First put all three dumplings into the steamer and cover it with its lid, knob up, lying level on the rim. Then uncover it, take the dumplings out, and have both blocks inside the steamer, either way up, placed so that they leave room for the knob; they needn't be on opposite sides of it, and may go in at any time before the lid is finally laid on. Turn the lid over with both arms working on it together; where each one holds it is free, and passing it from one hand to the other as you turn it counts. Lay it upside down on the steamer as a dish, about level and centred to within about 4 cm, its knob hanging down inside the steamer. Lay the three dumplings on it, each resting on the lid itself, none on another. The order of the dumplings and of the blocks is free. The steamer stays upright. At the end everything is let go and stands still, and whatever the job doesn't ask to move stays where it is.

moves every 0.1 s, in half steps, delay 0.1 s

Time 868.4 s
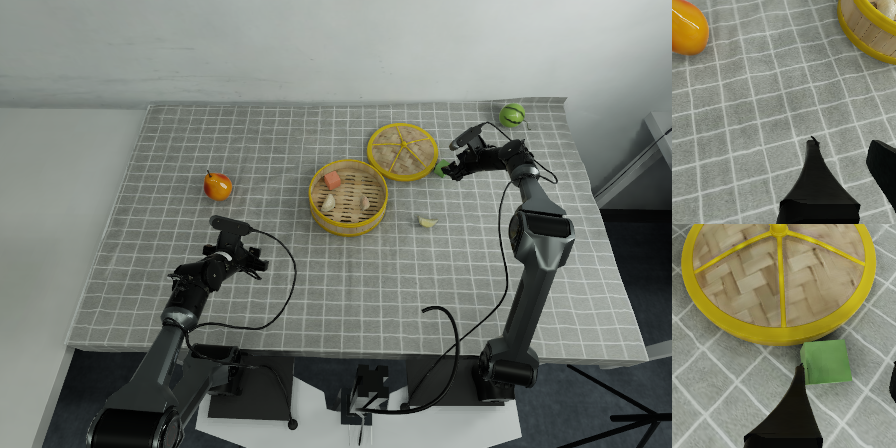C562 R584723419460578548575497567061 L450703343517579559596500472038

R473544511495492504500
R476534509
R478522502497496503460
R483512498497498500460
R488508497497498500460
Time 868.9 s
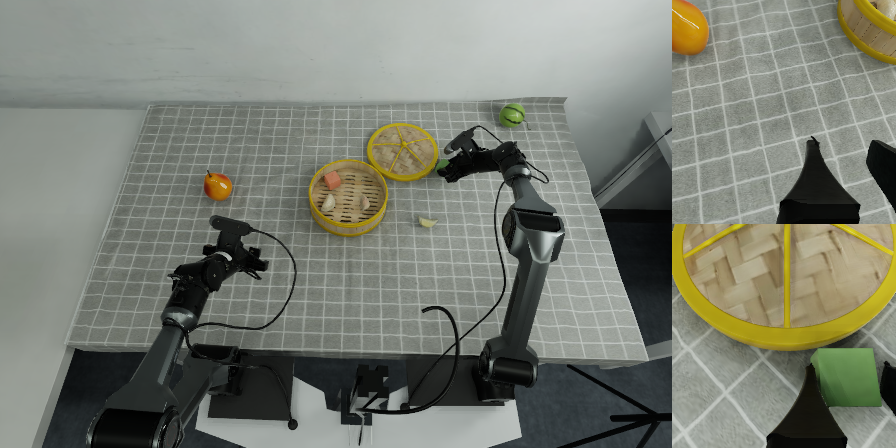C562 R582730422458578545572499569048 L450703343517579559596500472038

R490506498498498501470
R492506496498498501470
R492508496497498500470
R492468496
R493428495
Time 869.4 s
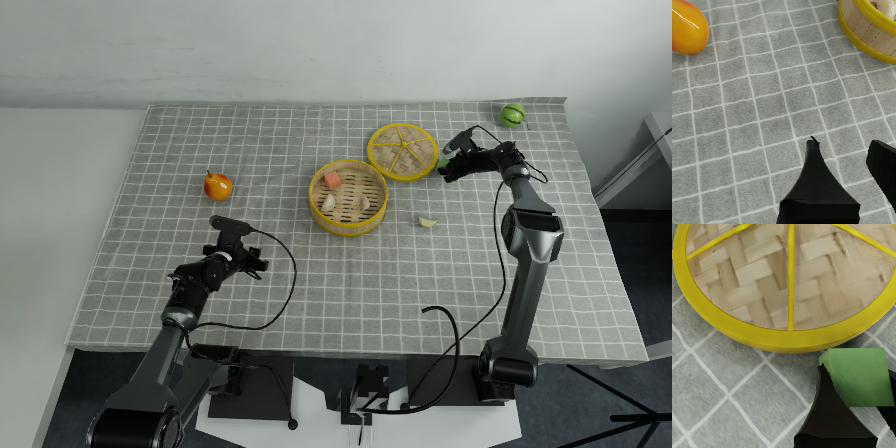C562 R581730422457578545572499570031 L450703343517579559596500472038

R498394494
R498372491
R500408490
R500452490
R501488492
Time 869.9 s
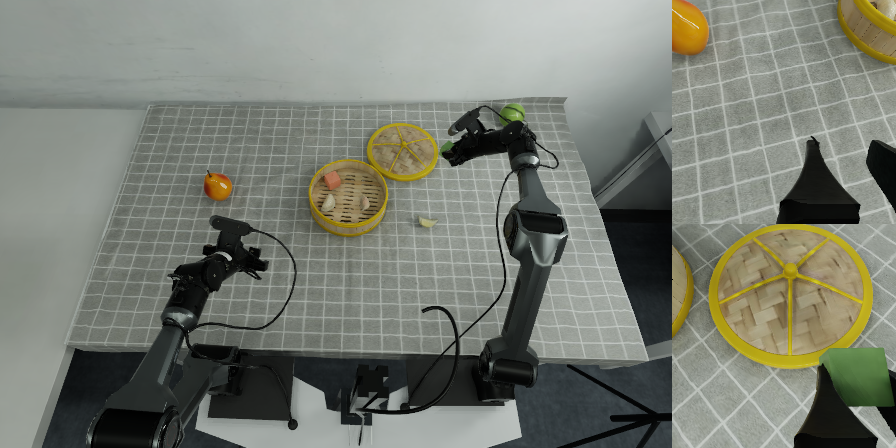C562 R580712422457578545571499570031 L450703343517579559596500472038

R502500493
R501500494
R501500494
R501498494
hold
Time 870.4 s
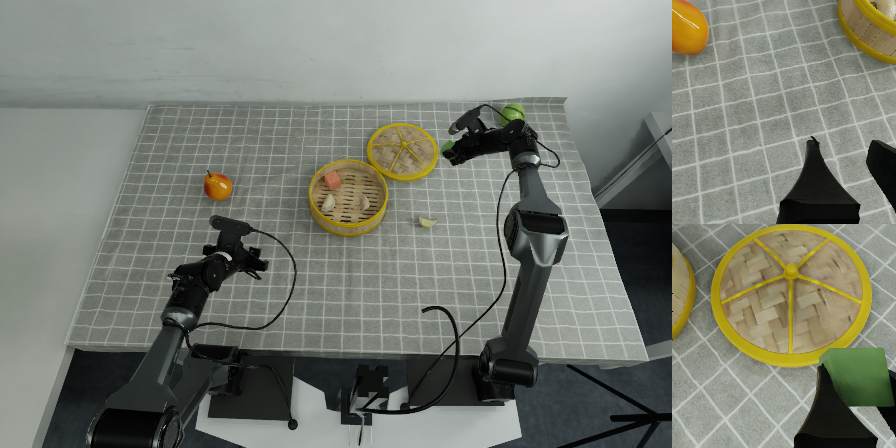C562 R580711422457578545571499570031 L450703343517579559596500472038

hold
hold
hold
hold
hold
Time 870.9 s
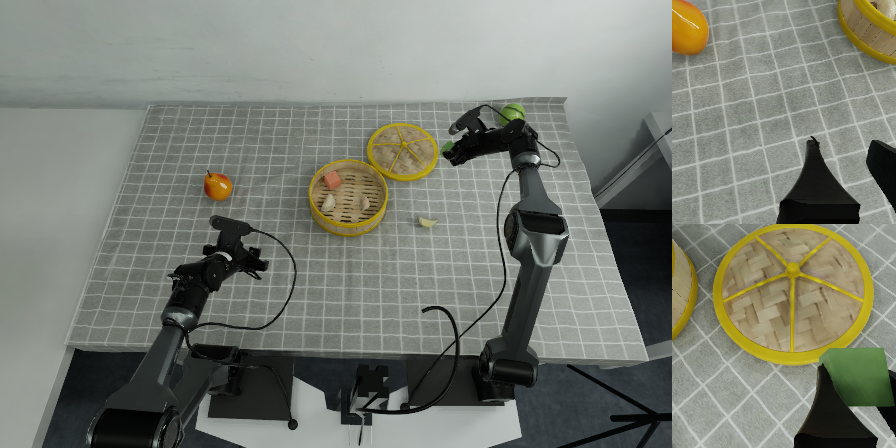C562 R580711421457579544571499570031 L450703343517579559596500472038

hold
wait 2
R475490494501516502490
R452478488501530502490
R429476485501540502490
R420480490504544502490
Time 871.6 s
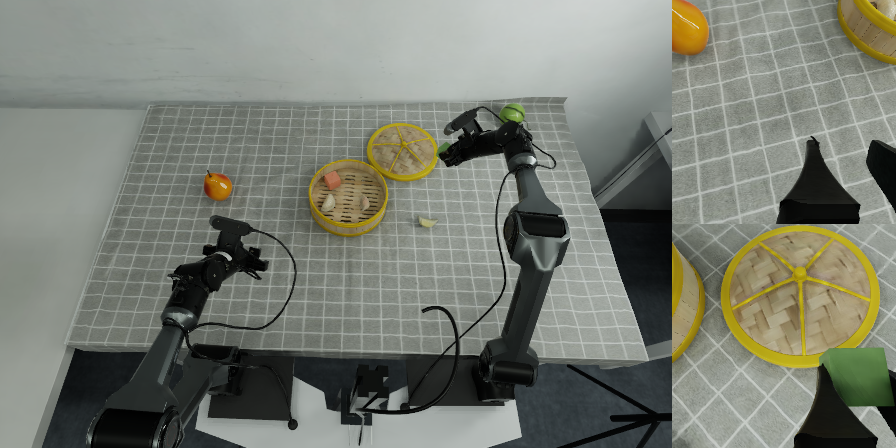C562 R575709419461579546577501564031 L450703343517579559596500472038

R449490497504532502490
R453498496504534502490
R447500491503538500490
R463500496504532499490
R448496496506532501490
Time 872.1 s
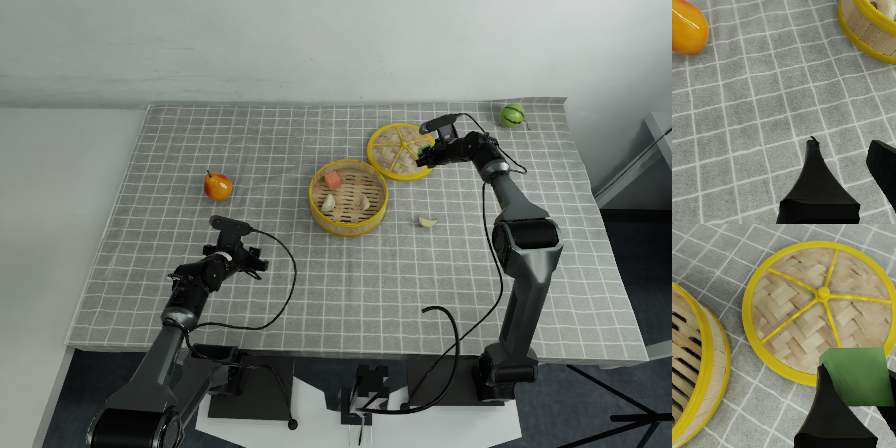C562 R561707415473580554590501543031 L450703343517579559596500472038

R438496493506536501490
R459496497504530502490
R448496493506532501490
R438496490504534502490
R459496497504530502490
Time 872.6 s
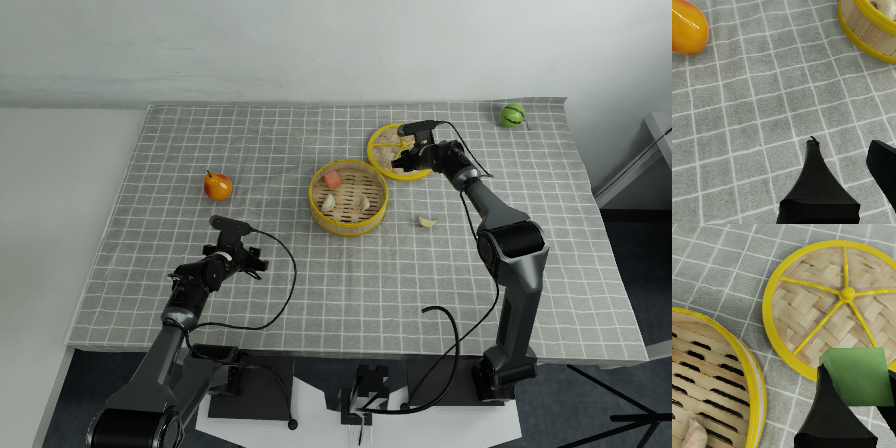C562 R550707412486580558597501523031 L450703343517579559596500472038

R447496491504530502490
R437500489503534500490
R457504494502530499490
R447506489500530500490
R438506486500534500490
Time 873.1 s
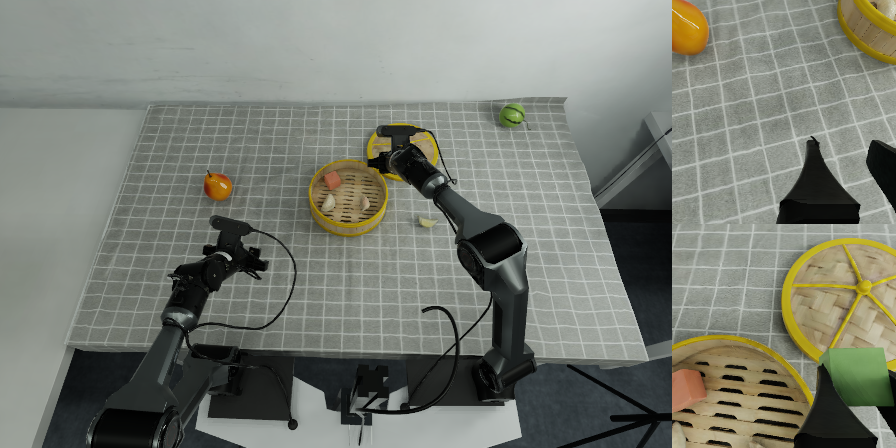C562 R537706409498579561600501502031 L450703343517579559596500472038

R458506493500528500490
R449510487499532498490
R438514483499534498490
R438530483500544500490
R438544483499544498490
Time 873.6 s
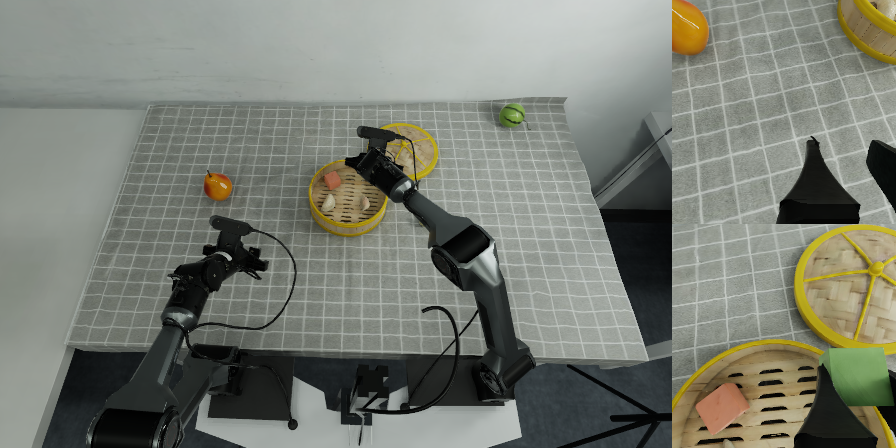C562 R525707406511579560598502479031 L450703343517579559596500472038

R461540490499532498490
R486546501499522498490
R502546512502516499490
R509546521504516499490
R508542519503514497490
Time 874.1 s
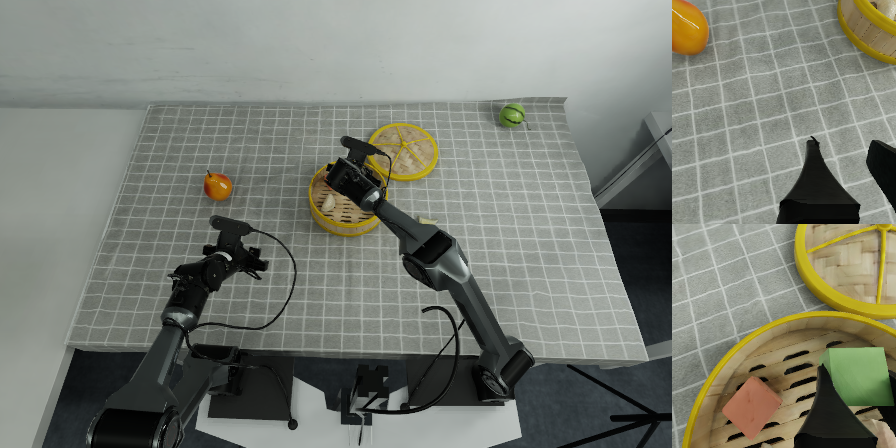C562 R517715404522580557592502461031 L450703343517579559596500472038

R509536518502508499490
R513528516
R513524516
R513524516499502496490
R510528515
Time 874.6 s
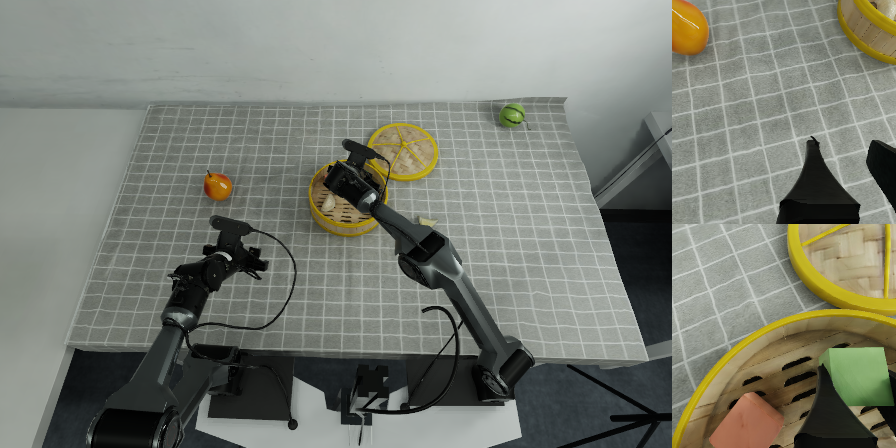C562 R517720406525579556590503457031 L450703343517579559596500472038

R510526515
R510522512
R509514511500500497519
R508510509500500497519
R508508509500498497516
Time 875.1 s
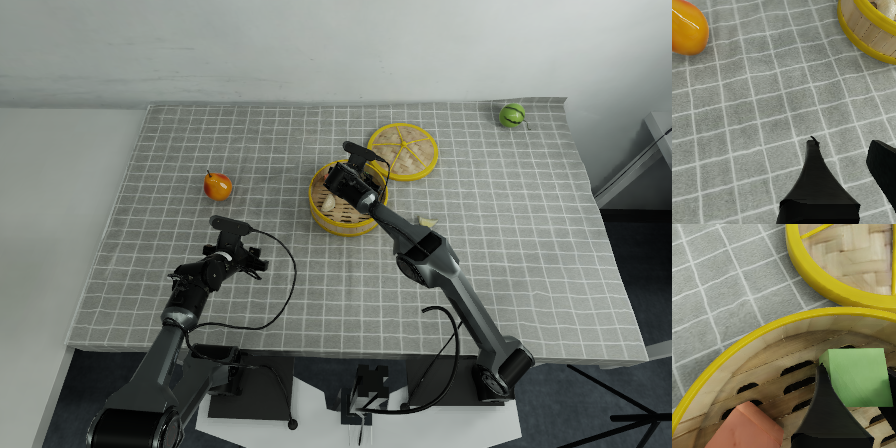C562 R518723407525580555590502456040 L450703343517579559596500472038

R506508508
R506508508
R508508507
R505506506
R504504505
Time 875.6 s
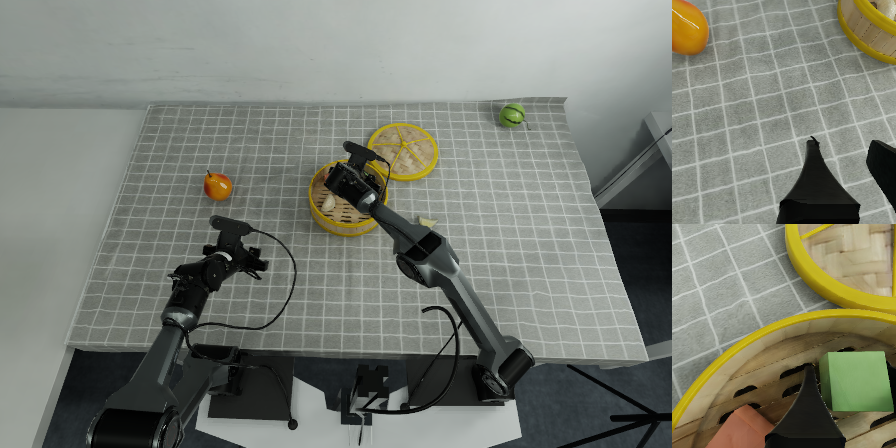C562 R518724407526580555590501456049 L450703343517579559596500472038

R501504504
hold
hold
hold
hold
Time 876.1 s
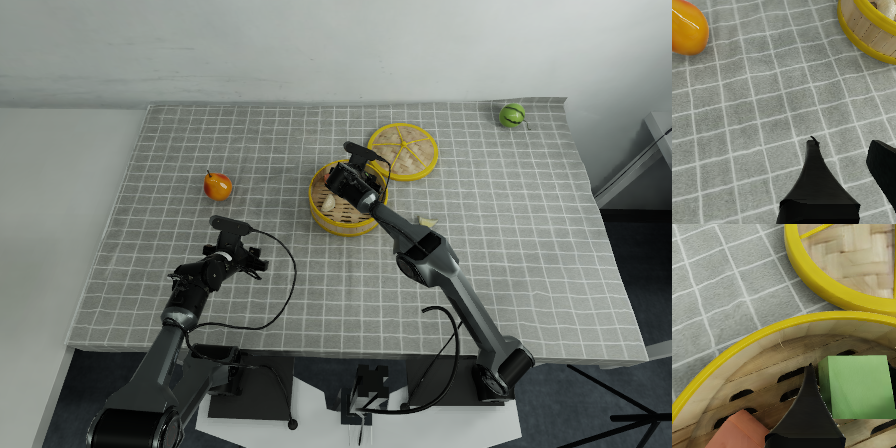C562 R519724408526579555590501457049 L450703343517579559596500472038

hold
R493466485501502502500
R489434470504502502500
R496418457505512509508
R503414446507522515508
R523436443503532520505
R539456443499538521500
R553476445495542522500
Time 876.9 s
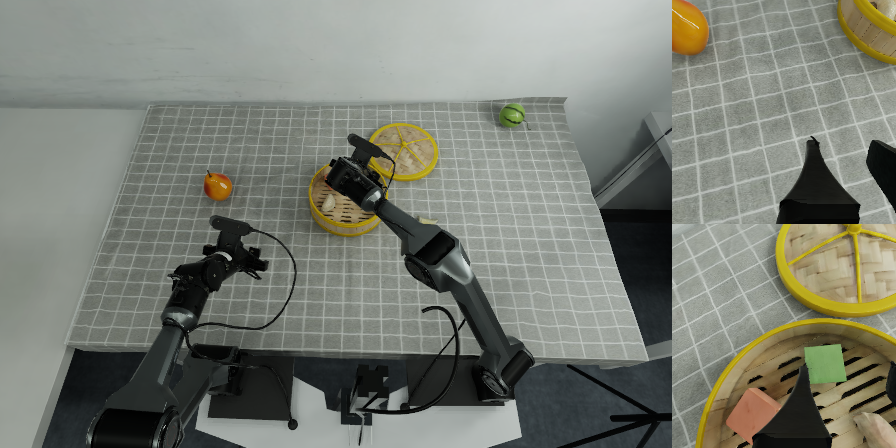C562 R519710401525579557585510448056 L450703343517579559596500472038

R560490447492544522500
R568500448488544523500
R572504450486546521500
R571506448486544521500
R570504446488544523500
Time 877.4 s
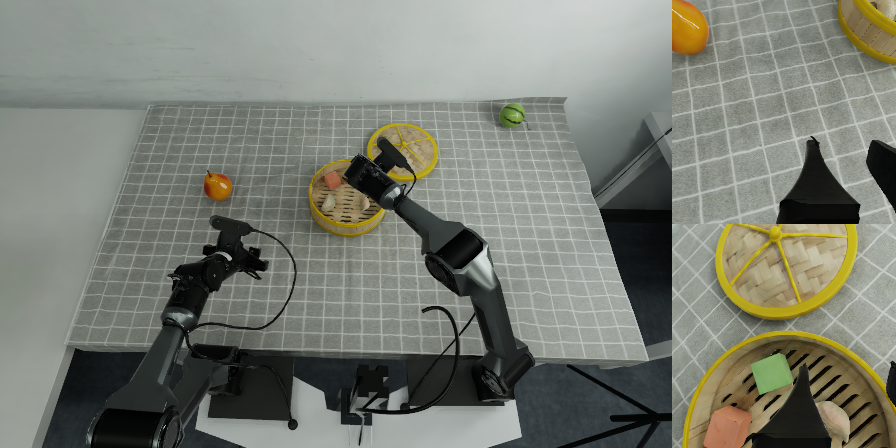C562 R532707393527584546566519427057 L450703343517579559596500472038

R568506448485544523500
R565508450483544521500
R562516450483544521500
R563522447482542519500
R543516458486530514500
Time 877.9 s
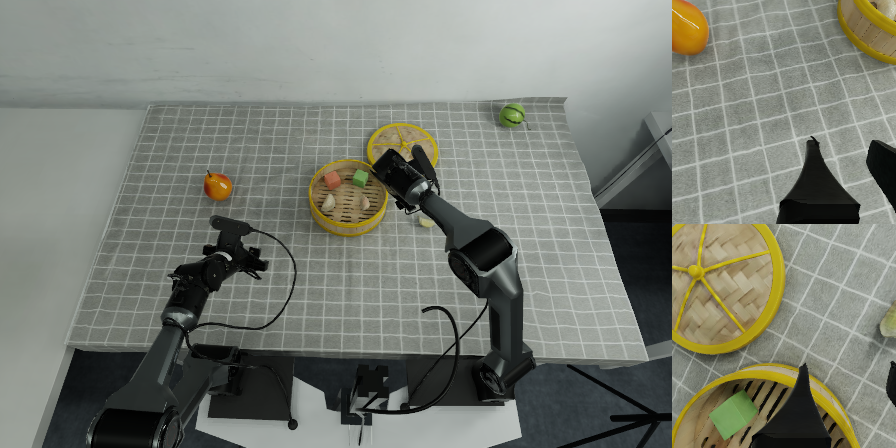C562 R546709385527591531540519410057 L450703343517579559596500472038

R535518464486528511500
R531520468486526511500
R531522465486526511500
R523516471489520509500
R517514473491518508500
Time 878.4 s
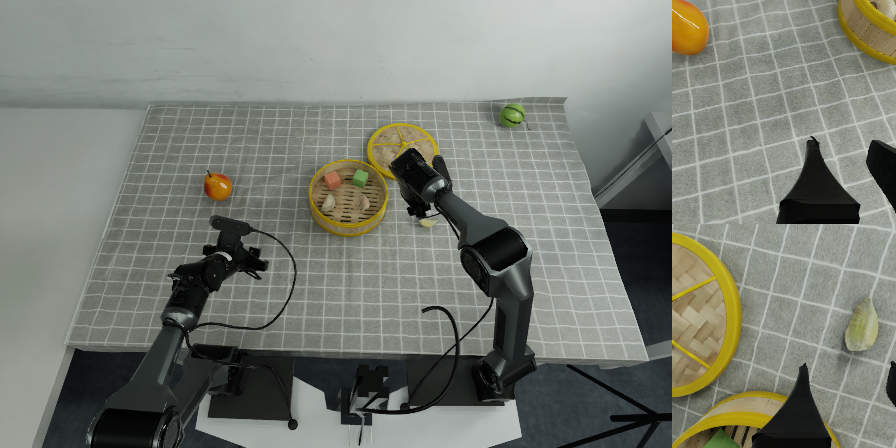C562 R554712381525595520523514404057 L450703343517579559596500472038

R512514477491516508500
R511514478491516508500
R511514478491516508500
R511514478491514505500
R511514478491514505500
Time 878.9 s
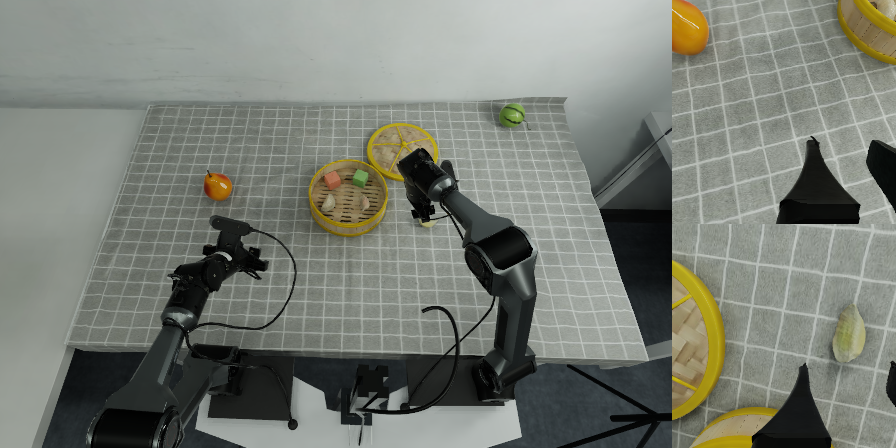C562 R557715379523596514514511402057 L450703343517579559596500472038

R509514480491514505500
R507512479491512505500
R503510482493508503500
R501508482494506502500
R499506483494506502500
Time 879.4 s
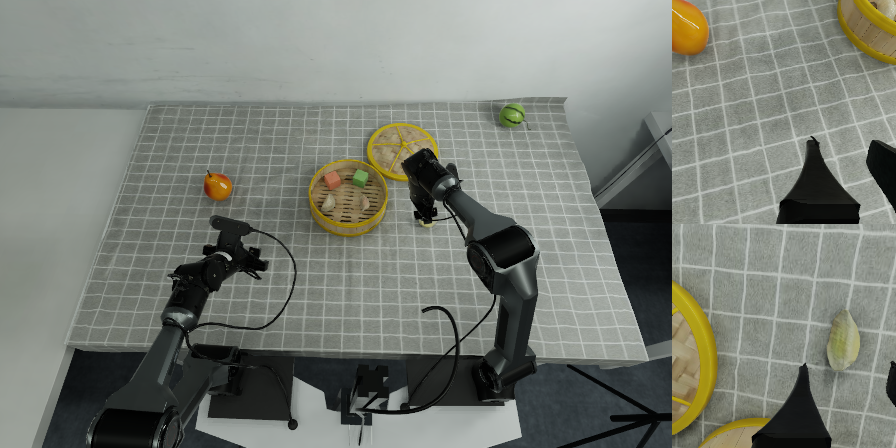C562 R559716378522597511509509401057 L450703343517579559596500472038

R497504484494506502500
R497504487495504504500
R497502487495504504500
R498502488
R501500492
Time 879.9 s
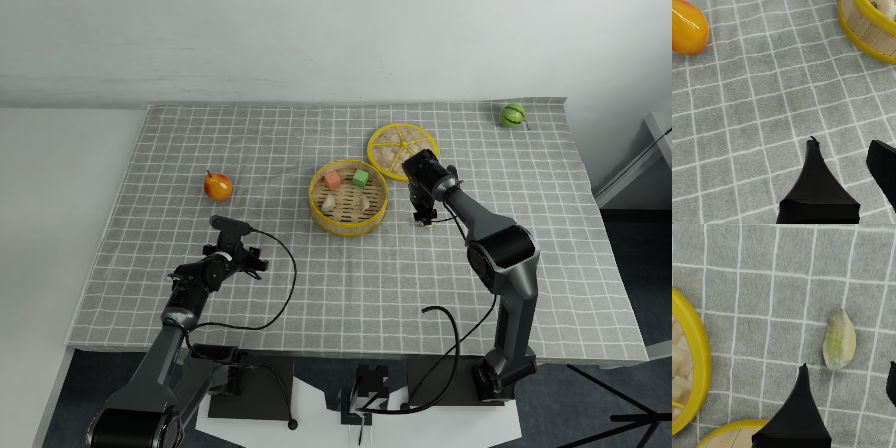C562 R558717377521597510508508401057 L450703343517579559596500472038

R501500494
R502498496
hold
hold
hold
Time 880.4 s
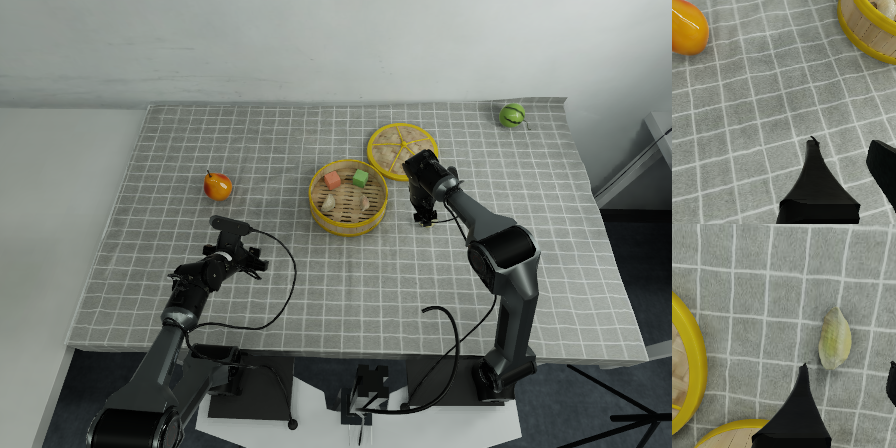C562 R558717376521597509507507401057 L450703343517579559596500472038

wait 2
R510528500495492497500
R520556499488484494500
R524576501488484494500
R521586507492486496500
R513570510499492498500
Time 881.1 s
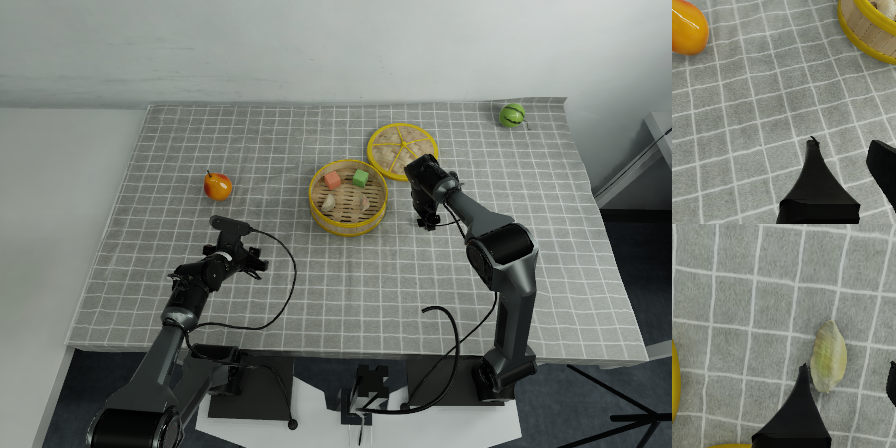C562 R562724374523597503511500401057 L450703343517579559596500472038

R510554512502494499500
R504532512502494499460
R503518510502496499460
R502512509502496499460
R502510509502496499476
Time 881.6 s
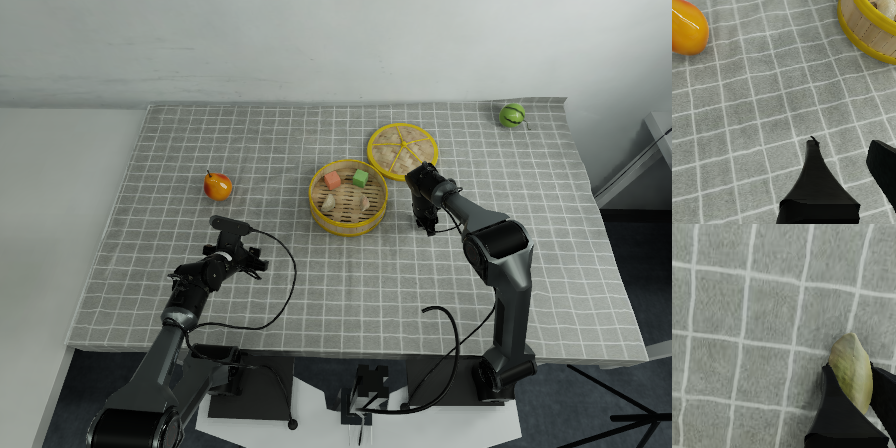C562 R563731375522597502512500401025 L450703343517579559596500472038

R502510509502496499476
R502510509502494499476
R501466507
R503426503
R503390503511498501490
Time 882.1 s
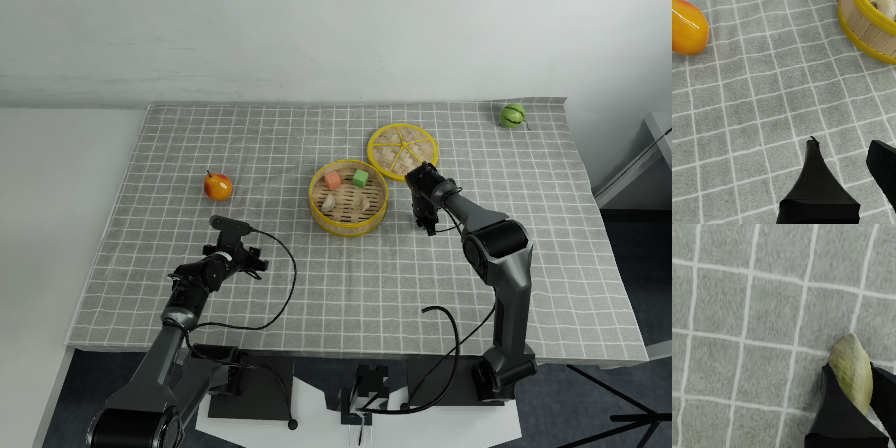C562 R563730375523597503514499401025 L450703343517579559596500472038

R503368500518500503490
R502404499515502503490
R499446498508500501490
R499478496
R499488496
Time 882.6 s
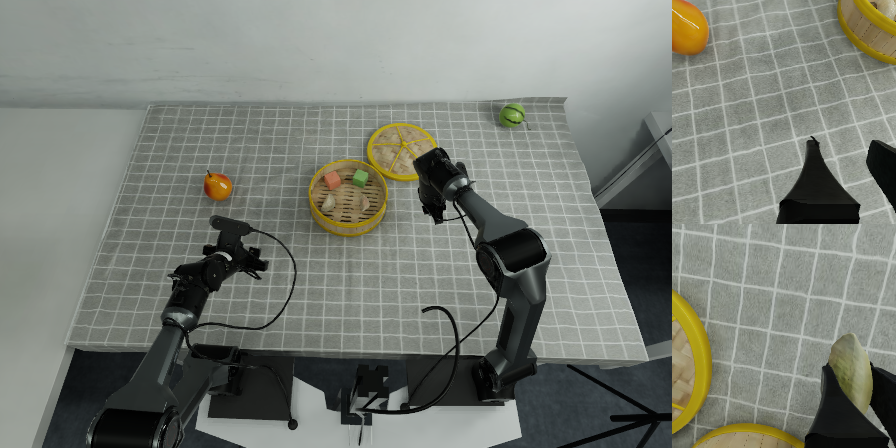C562 R564714376521597511514508401024 L450703343517579559596500472038

R497488497
R497488497
R499490498
R500490500
R498494501
hold
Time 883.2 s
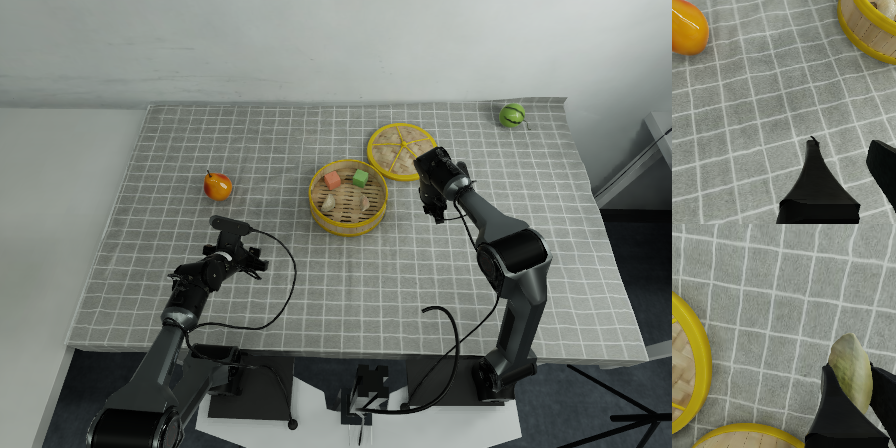C562 R564713376521597510514508401024 L450703343517579559596500472038

hold
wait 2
R477488500500486500490
R454476501502470499490
R436476500502458499490
R429482501503454497490
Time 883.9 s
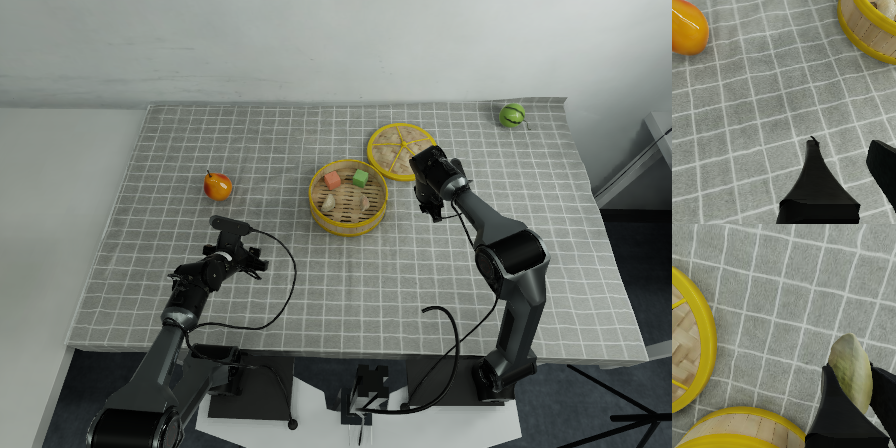C562 R561711376521597512520508402024 L450703343517579559596500472038

R427490502503454497490
R424496502502454499490
R424500505500454497490
R423506506500454497490
R420510505499452496490
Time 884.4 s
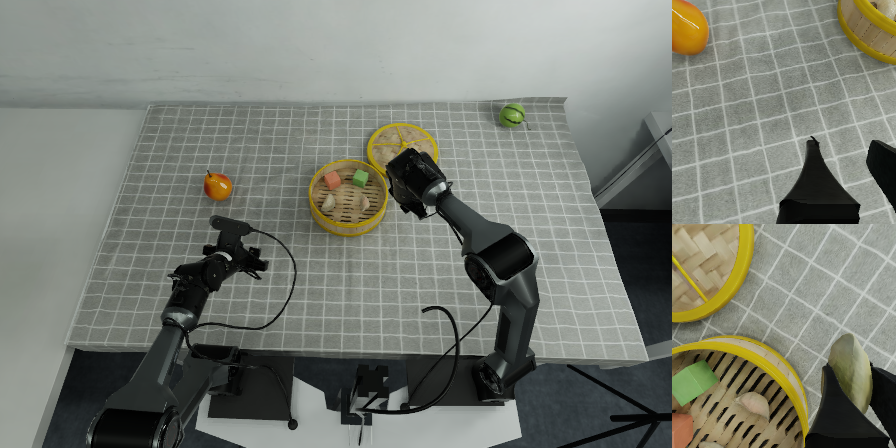C562 R544707376516596521554509416024 L450703343517579559596500472038

R421510504497452497490
R421508504500452497490
R423508503502454499490
R422510501502454499490
R418510504502454499490
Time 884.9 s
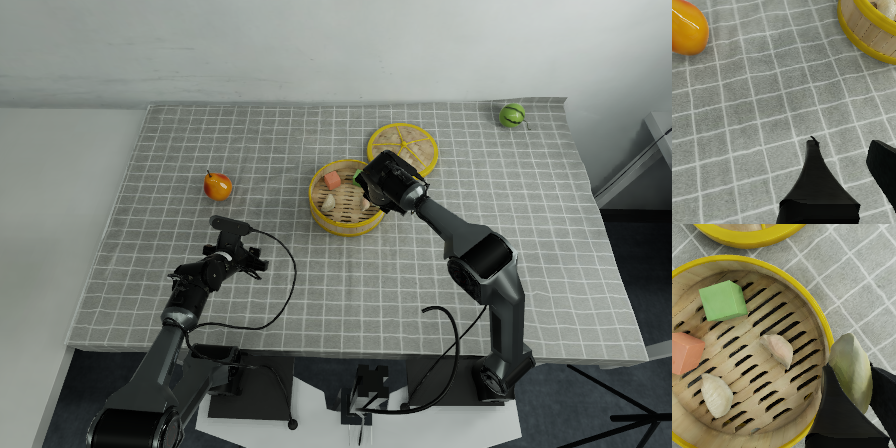C562 R529707376511596526578508438024 L450703343517579559596500472038

R417512502502454499490
R417516502500454500490
R426530500496454498490
R433544503493454495490
R455558505492462493490
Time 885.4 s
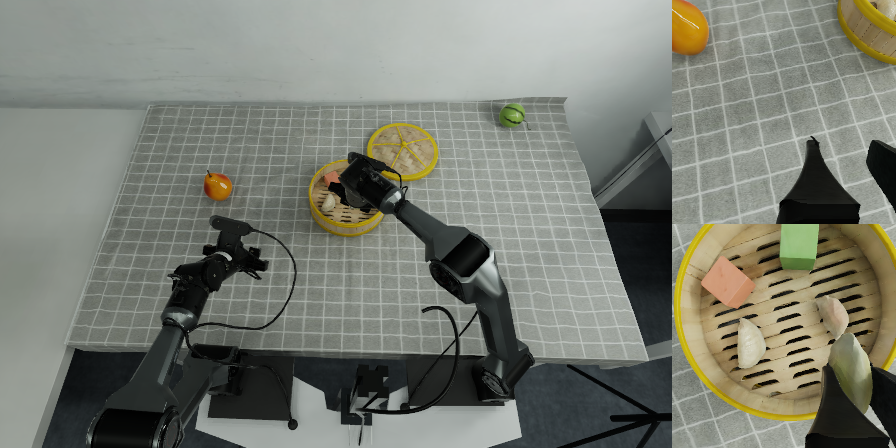C562 R514709377505596529594506467024 L450703343517579559596500472038

R471562505491472495490
R482556507492480496490
R485542507494486499490
R486534508497492503490
R489528509
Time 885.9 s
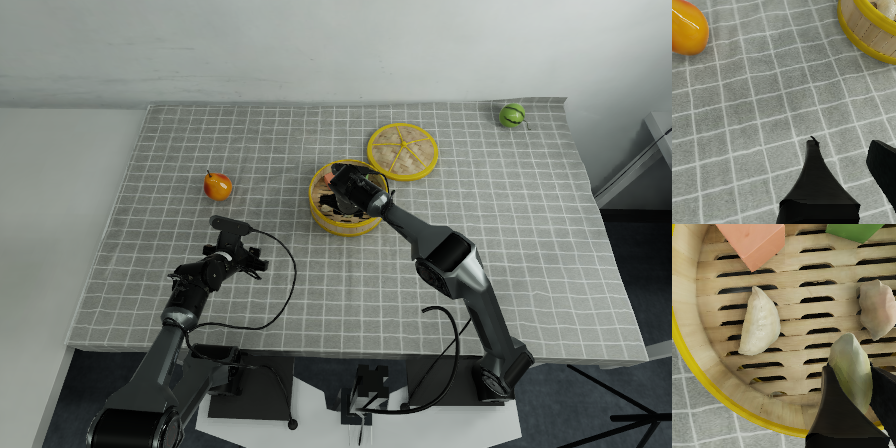C562 R510719377506597524599498484024 L450703343517579559596500472038

R489528509
R492528509
R493530508
R498532507
R499532506
